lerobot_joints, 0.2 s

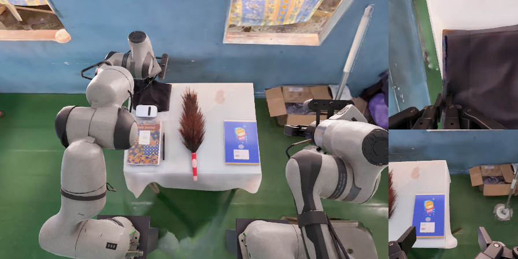R joints -4 -62 -8 -161 -3 127 -9, 350 -363 395, 47 -1 -88, -2 -100 0, 88. L joints -8 49 2 -82 -2 136 92, 743 220 48, 7 -1 -100, -99 14 -7, 9. Camera 43 -11 1151, 36 0 -93, 3 -100 1
{"right_j1.pos": -4.1, "right_j2.pos": -62.0, "right_j3.pos": -7.9, "right_j4.pos": -161.5, "right_j5.pos": -3.1, "right_j6.pos": 127.0, "right_j7.pos": -8.7, "right_grip.pos": 100, "left_j1.pos": -8.3, "left_j2.pos": 49.2, "left_j3.pos": 2.2, "left_j4.pos": -81.8, "left_j5.pos": -1.8, "left_j6.pos": 135.8, "left_j7.pos": 91.8, "left_grip.pos": 10}

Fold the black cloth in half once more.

{"right_j1.pos": -4.1, "right_j2.pos": -62.0, "right_j3.pos": -7.9, "right_j4.pos": -161.5, "right_j5.pos": -3.1, "right_j6.pos": 127.0, "right_j7.pos": -8.7, "right_grip.pos": 100, "left_j1.pos": -8.4, "left_j2.pos": 37.6, "left_j3.pos": 2.3, "left_j4.pos": -97.9, "left_j5.pos": -1.8, "left_j6.pos": 144.7, "left_j7.pos": 92.1, "left_grip.pos": 0}
